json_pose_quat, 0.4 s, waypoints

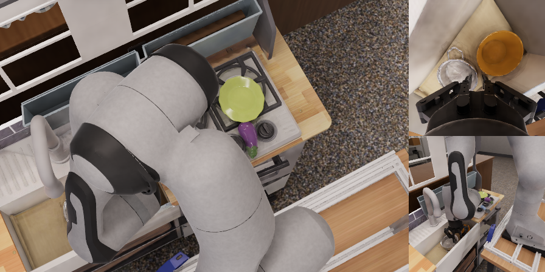R 278 186 -74, -11 11 -99, -71 -70 0, 26. Camera -61 124 1433, 26 -13 -96, -46 -89 0
{"arm": {"position": [0.278, 0.186, -0.074], "rotation": [0.031, -0.920, 0.384, 0.074], "gripper": 0.026}}

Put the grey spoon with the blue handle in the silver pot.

{"arm": {"position": [0.289, 0.143, 0.039], "rotation": [-0.018, -0.933, 0.356, 0.052]}}
